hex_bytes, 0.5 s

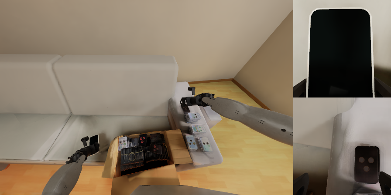R 317 584 466, -17 80 57, 98 10 16, 89. L -436 844 194, -9 85 52, 94 -11 33, 79. Base. Camera 971, 0 75 66, 100 0 0

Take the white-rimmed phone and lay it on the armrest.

7C1625739B78930936000B1B93429351682F7C87EB800800800
